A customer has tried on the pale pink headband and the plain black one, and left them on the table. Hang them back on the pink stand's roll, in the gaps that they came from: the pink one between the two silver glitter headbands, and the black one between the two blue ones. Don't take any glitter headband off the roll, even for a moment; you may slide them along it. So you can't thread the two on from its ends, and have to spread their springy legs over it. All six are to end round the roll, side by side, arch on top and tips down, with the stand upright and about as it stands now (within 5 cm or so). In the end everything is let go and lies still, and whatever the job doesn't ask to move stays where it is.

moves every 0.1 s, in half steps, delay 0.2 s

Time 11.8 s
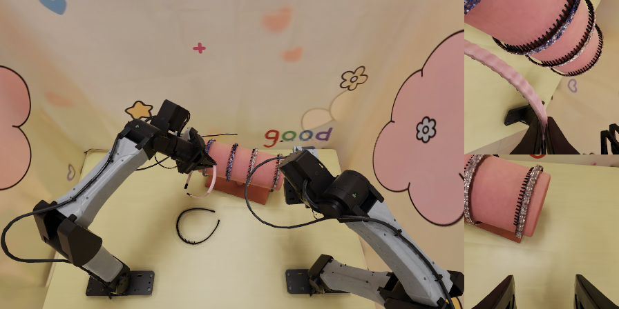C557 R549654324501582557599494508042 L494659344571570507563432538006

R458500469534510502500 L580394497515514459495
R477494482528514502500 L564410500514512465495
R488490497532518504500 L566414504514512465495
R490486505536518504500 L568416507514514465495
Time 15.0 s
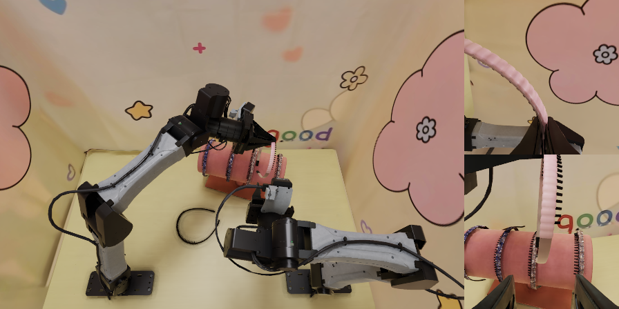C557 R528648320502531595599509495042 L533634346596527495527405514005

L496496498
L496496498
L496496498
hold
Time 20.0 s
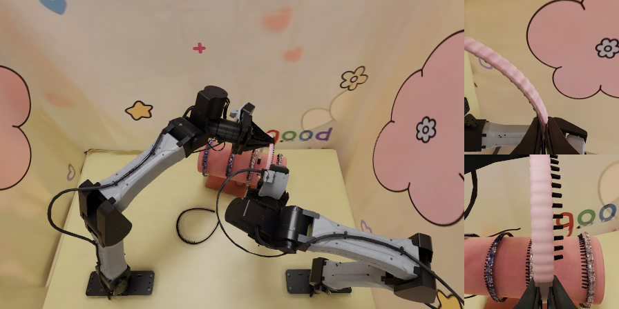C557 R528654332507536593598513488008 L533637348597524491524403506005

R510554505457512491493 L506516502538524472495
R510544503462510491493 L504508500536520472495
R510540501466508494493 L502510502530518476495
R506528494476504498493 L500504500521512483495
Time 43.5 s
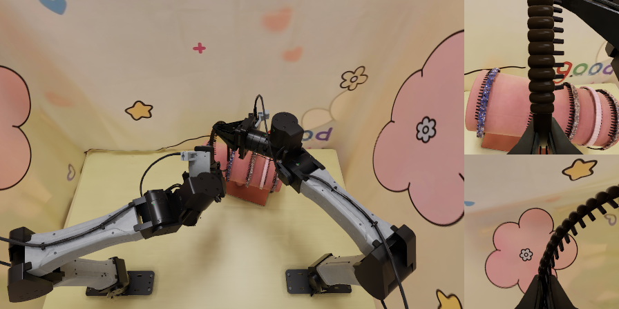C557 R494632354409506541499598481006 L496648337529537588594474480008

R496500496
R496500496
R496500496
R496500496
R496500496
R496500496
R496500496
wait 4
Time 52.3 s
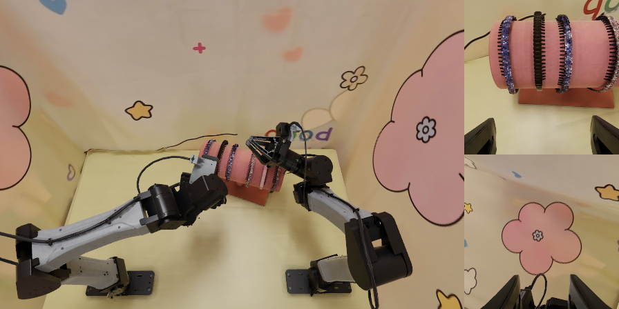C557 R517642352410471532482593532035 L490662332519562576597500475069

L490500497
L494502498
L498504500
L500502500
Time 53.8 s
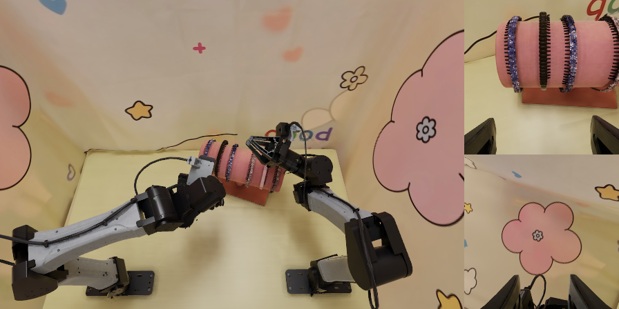C557 R517642352410471532482593532035 L488662332518562577597500476069

done
